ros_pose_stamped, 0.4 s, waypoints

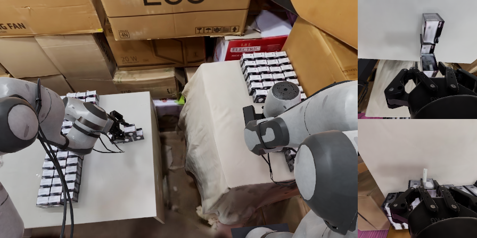R 392 -405 252, -1 -21 -98, 100 -6 0, 32. L 527 181 96, 4 -50 -87, 100 9 0, 59. Camera 71 -22 1136, 43 -4 -90, -8 -100 0
right_pose: {position: {x: 0.3921, y: -0.4052, z: 0.2515}, orientation: {x: 0.723, y: 0.684, z: -0.075, w: 0.072}}
right_gripper: {position: 0.0318}
left_pose: {position: {x: 0.5267, y: 0.1810, z: 0.0961}, orientation: {x: 0.653, y: 0.712, z: -0.176, w: 0.191}}
left_gripper: {position: 0.0595}

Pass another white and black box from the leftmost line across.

right_pose: {position: {x: 0.3933, y: -0.3902, z: 0.2615}, orientation: {x: 0.723, y: 0.683, z: -0.073, w: 0.074}}
right_gripper: {position: 0.0001}
left_pose: {position: {x: 0.5271, y: 0.1860, z: 0.1211}, orientation: {x: 0.654, y: 0.711, z: -0.177, w: 0.191}}
left_gripper: {position: 0.0600}
